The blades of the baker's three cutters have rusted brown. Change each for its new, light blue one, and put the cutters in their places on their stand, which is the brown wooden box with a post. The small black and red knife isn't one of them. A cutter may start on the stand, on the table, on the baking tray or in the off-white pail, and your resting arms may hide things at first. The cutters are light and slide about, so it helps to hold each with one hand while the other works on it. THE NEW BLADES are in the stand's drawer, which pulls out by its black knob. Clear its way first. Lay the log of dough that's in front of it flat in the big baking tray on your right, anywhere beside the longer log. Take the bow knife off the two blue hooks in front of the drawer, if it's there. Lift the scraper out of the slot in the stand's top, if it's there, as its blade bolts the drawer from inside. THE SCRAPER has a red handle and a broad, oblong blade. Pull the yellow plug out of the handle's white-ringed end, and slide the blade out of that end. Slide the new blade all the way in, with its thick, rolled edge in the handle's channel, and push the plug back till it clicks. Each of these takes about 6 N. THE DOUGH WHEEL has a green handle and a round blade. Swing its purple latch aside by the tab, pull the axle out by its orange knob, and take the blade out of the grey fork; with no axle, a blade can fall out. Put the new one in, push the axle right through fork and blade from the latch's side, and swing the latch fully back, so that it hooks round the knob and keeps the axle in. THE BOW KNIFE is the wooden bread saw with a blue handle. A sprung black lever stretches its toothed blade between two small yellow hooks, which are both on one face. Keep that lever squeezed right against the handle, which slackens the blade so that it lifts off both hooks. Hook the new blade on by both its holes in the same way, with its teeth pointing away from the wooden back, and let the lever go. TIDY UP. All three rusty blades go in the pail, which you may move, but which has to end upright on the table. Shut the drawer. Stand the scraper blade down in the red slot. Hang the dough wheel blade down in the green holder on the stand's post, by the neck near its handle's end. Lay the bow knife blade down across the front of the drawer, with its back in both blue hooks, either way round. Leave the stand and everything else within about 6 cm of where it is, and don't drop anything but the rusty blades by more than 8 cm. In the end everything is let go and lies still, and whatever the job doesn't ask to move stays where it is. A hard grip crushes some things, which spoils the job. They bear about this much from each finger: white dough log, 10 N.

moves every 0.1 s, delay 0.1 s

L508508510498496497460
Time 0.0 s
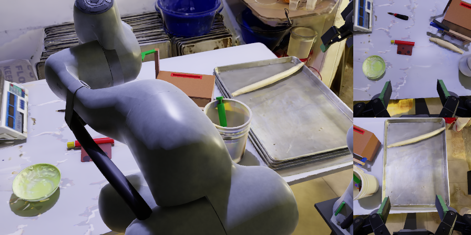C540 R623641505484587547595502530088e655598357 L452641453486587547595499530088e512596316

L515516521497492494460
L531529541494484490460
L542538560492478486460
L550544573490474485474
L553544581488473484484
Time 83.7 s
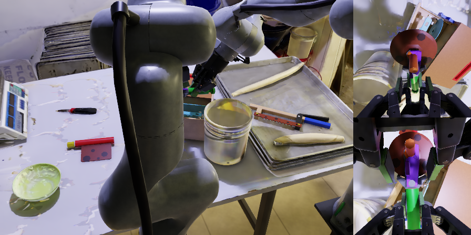C540 R513693519441579484469496595025e609581446 L505680516515599508469497595048e490575398

L499498498
L499499498
L499499498
L499499498
L499499498
L497503499501500499500
L495507501
L493511502501501498500
L493515503502502498500
L496514503502503498500
L498512502502503498500
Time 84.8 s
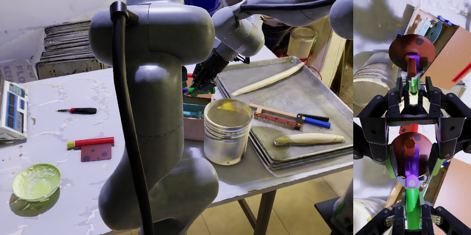C540 R513693519441579484469496595025e609581446 L503682516515599508468497595048e490575399

L501508501501502498500
L501505501
L500504506
L498503511
L496503516
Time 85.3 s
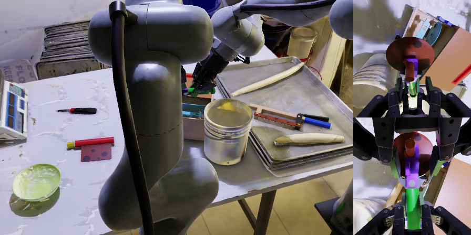C540 R513693518441579484469497595025e609581446 L503683517515598508469497595048e489575400

L495503520
L496503518
L497503513
R499500498 L498503510
R498500496 L497502508
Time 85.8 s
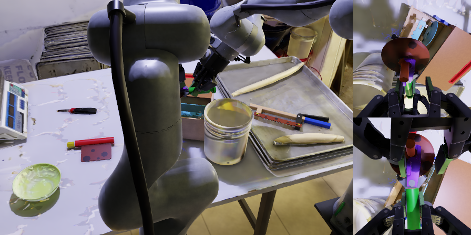C540 R513693519441579484470497595025e609581446 L502683520516598509469497595048e488576402

R498500496 L497502508
R498500496 L497502508
R498500496 L498502508
R498500496 L498502508
R499500497 L499501507
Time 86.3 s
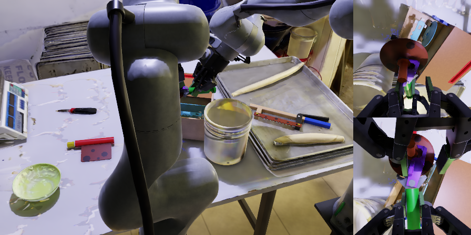C540 R513693519441579484470497595025e609581446 L501684520517598508470497595048e488576403

R499500497 L501501505
L504499496
L507497488
L508495482
L509495477
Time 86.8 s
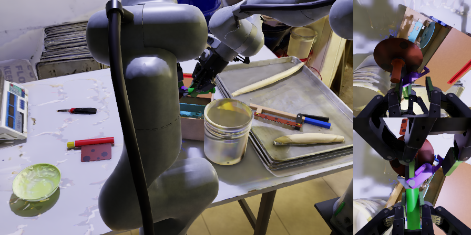C540 R512693518441579483469497595025e609581445 L501684522517598508470497595048e487577404

R502500501 L508494477
R503500503 L507494478
R505500505 L506494480
R505500505 L505495481
R505500505 L505496482
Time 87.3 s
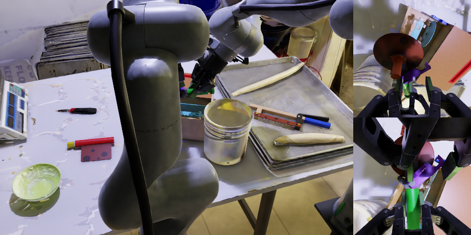C540 R512693517441579483469497595025e609581445 L502684520516598509471496596048e488576402

R504500504 L505497483
R503500502 L504498486
L502499490
L501500495
hold
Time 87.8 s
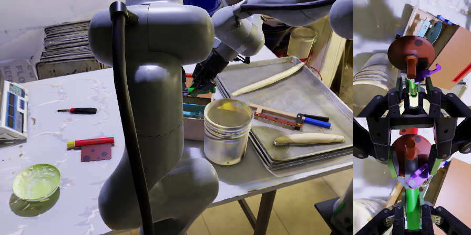C540 R513693518441579483469497595025e609581446 L503682515516598509470496595048e490575398

L501501503
L501502504
L501502504
L501502504
L501502504
L501502504
L501501504
L500501504
L500500504
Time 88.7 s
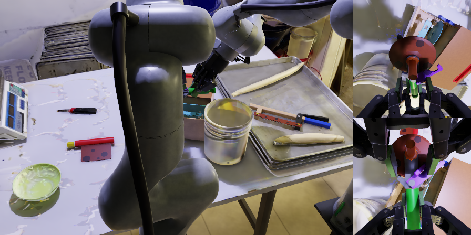C540 R513693518441579483469497595025e609581445 L503683515516598509470496595048e490575398

L500499503
hold
hold
hold
hold
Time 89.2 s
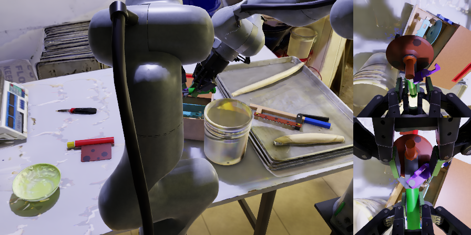C540 R513693518441579484469497595025e610581445 L503683516517598509470496595048e490575399

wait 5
L496500497501501497500
L494500496502501494500
L490500494502500491500
L486500492503500490500
L484500490503499490500
L484500488503499490500
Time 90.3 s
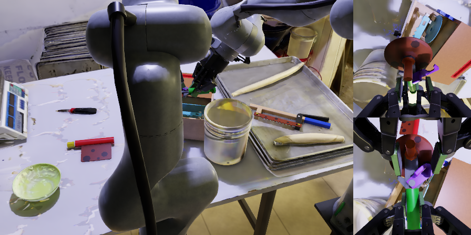C540 R513693518441579484469497595025e609581445 L502683517527596511471497596048e489575399

L485499487503499490500
L486498486503500490500
L487497485503500490500
L487496485503500490500
L488496485503499491500
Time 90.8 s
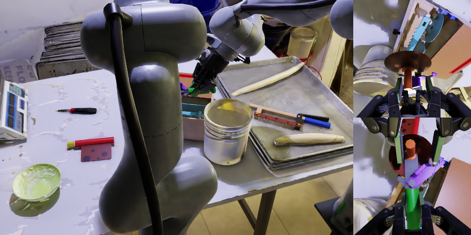C540 R513693518441579484469497595025e609581445 L497683516543589515472497596048e486575398

L488496486503499491500
L491497487502499495500
L494498488
L498498489
L500497490
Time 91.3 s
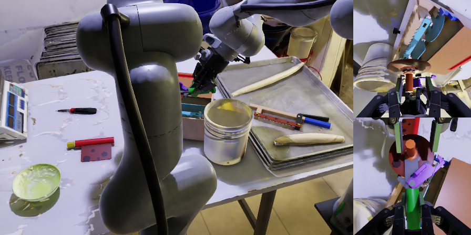C540 R513693518441579484469497595025e609581445 L494683515549585517472497596048e485575398

L500497490
L499498491
L499498493
L498499496
L499500499500500500460
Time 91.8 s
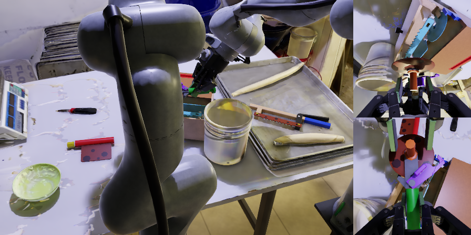C540 R513693518441579484469497595025e609581445 L494682512549585518471497596048e486574396

L499501501500500499460
L500502502500500499460
L500502502499500499470
L501502502499500500485
L501501503499500500486
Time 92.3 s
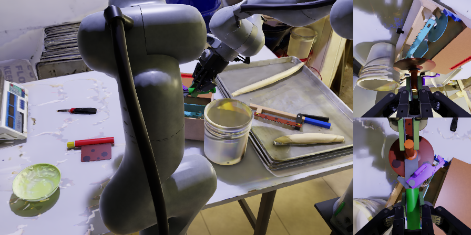C540 R513693518441579484469497595025e609581445 L494682511549585518470497595014e486574395

L501501503500500500486
L501501503
L501501503
L501501503
L500501503
L501496503
L502491503
L502486503
L502482502
L502479501
R498500498 L502477500
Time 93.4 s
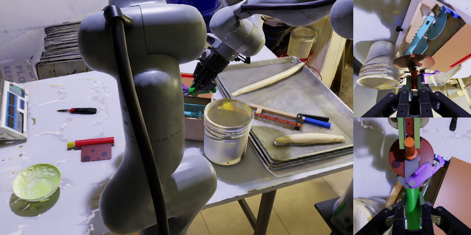C540 R514693519441580484470496595025e609581445 L495679512550585518472497596014e487574395

R498500497 L502475499
R497500497 L502473498
R497500497 L502473498
R498500498 L501475496
L499483495498499502490
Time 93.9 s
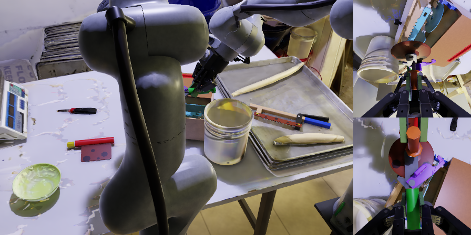C540 R513693518442580484469496595025e609581445 L496672514551584518471496596014e487573393

L498489494498499502490
R502500502 L496494494498499503490
R502500502 L495496494498499503490
R502500502 L495496494498499503490
L495496494498499503490
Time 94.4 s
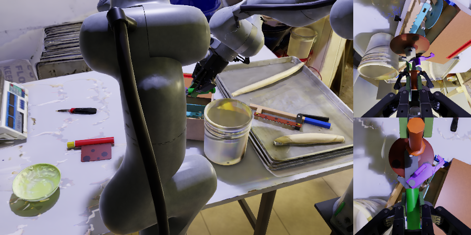C540 R513693518442580484469496595025e609581445 L497670514551584518471497596014e488573392

L496496494499499503490
L497496495
L498498496
L499500496
L500503497
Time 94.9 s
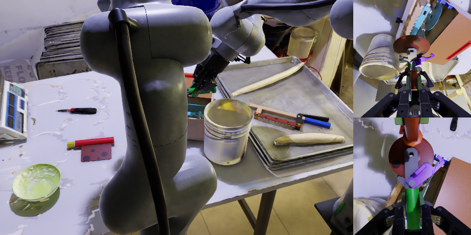C540 R513693518441579484469497595025e609581445 L496668513549585518471497596014e489573391

L500504497
L500504498
hold
hold
hold
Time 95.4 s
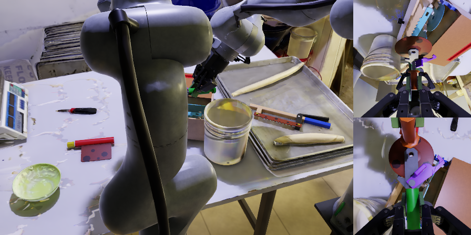C540 R513693518441579484469497595025e609581445 L496670512549585517471498596014e489572390

L500499502
L500499502
hold
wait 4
L500497501505509500490
L501493502510517501490
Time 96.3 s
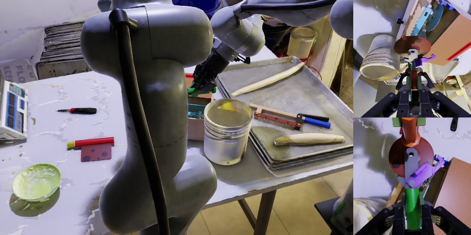C540 R513693518441579484469497595025e609581445 L496669512549585518471496596014e489572390

L502490508519531502490
L503486514526542502490
R509491498500499499490 L506488523531549502490
R518483496500497499490 L508492532534552501490
R541469491499493499490 L510502542535553500490
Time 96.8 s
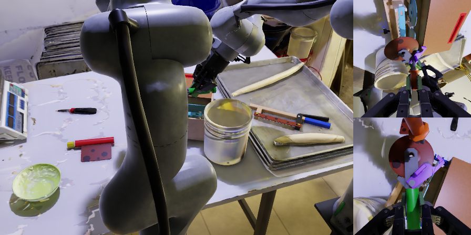C540 R514693518442580483468497595025e612580444 L495666515550584520524465591014e488573393

R560457487499490499490 L511511549536553500490
R581457481499487499490 L512520555536553500490
R593462476499486500490 L512524559537552499490
R596481471499485501490 L513528562538550499490
R594497468499484501490 L512530563540549499490
